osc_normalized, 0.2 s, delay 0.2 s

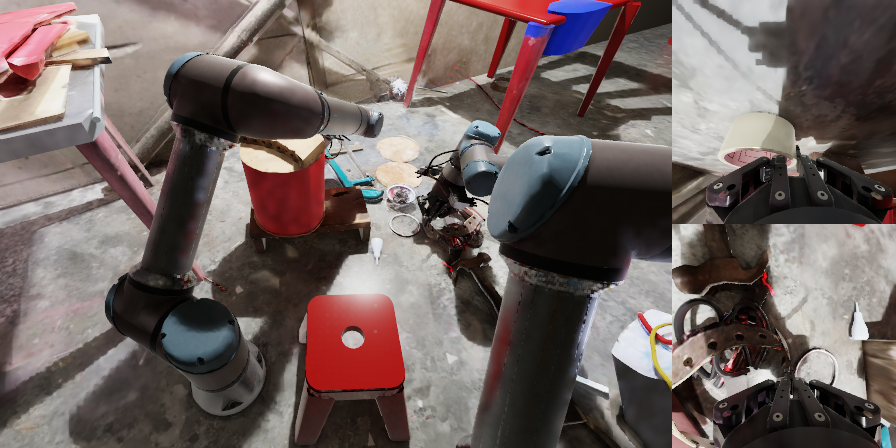R 602 37 26, -10 22 -97, -42 88 24, 1. L 551 512 37, -61 43 -66, -58 -82 0, 15. Camera -123 6 733, 62 28 -73, 42 -91 0

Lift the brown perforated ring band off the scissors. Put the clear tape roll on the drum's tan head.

[0.024, -0.100, 0.300, 0.000, 0.000, 0.000, 1.00, 0.028, -0.128, 0.287, -0.001, -0.005, -0.042, 1.00]
